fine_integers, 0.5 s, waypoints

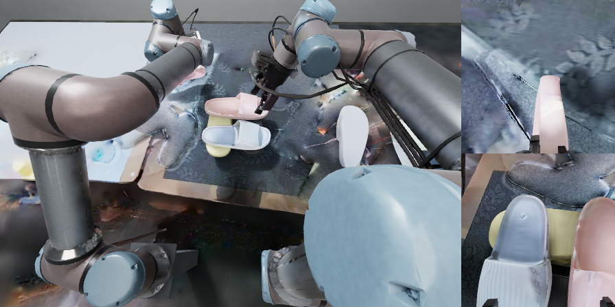R 531 -74 237, -10 38 -92, 99 10 -7, 88. L 837 213 127, 27 -5 -96, -91 -33 -24, 16. Camera 78 3 764, 44 1 -90, 2 -100 0
53121,-7378,23687,-18857,-20503,-3010,8760,83650,21263,12690,-24395,17500,-3857,1575

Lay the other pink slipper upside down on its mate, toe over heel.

66109,-13214,32763,-21708,-8749,-1185,8760,83639,21268,12687,-24390,17513,-3842,4
